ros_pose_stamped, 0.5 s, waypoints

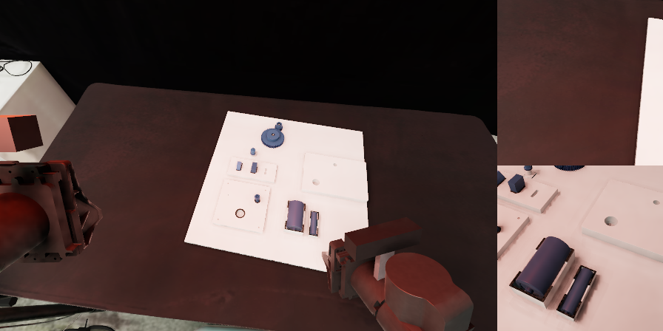R 324 -130 48, 79 21 -58, 25 -97 -1, 39. L 335 254 213, 74 3 -67, 3 -100 -1, 23. Camera 225 38 528, 53 0 -85, 1 -100 1
right_pose: {position: {x: 0.3239, y: -0.1299, z: 0.0482}, orientation: {x: -0.881, y: -0.110, z: -0.456, w: 0.061}}
right_gripper: {position: 0.0389}
left_pose: {position: {x: 0.3352, y: 0.2536, z: 0.2131}, orientation: {x: -0.914, y: -0.012, z: -0.404, w: 0.009}}
left_gripper: {position: 0.0233}

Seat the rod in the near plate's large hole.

right_pose: {position: {x: 0.3225, y: -0.1291, z: 0.0435}, orientation: {x: -0.884, y: -0.110, z: -0.451, w: 0.060}}
right_gripper: {position: 0.0000}
left_pose: {position: {x: 0.3353, y: 0.2536, z: 0.2129}, orientation: {x: -0.915, y: -0.012, z: -0.404, w: 0.009}}
left_gripper: {position: 0.0234}
